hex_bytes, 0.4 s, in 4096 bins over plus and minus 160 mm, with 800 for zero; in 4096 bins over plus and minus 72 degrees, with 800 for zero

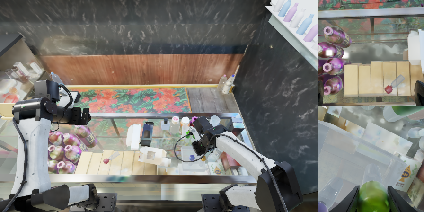R 201 777 335, -5 98 17, 91 -3 41, 27. L -359 550 385, 0 87 49, 100 2 -3, 98. Camera 859, -1 78 63, 100 1 0

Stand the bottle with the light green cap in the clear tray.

8048007F77FB8057FEFFF800800800800800800085
